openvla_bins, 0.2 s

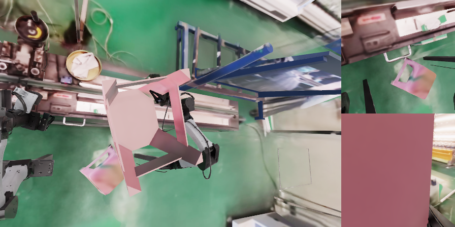R -83 -128 876, -77 -50 -40, 32 -84 44, 48. L -524 5 698, -3 -12 99, 95 29 7, 98. Camera 1100, 47 -15 -87

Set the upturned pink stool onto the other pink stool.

122 141 125 135 129 121 9 132 132 134 123 136 132 255
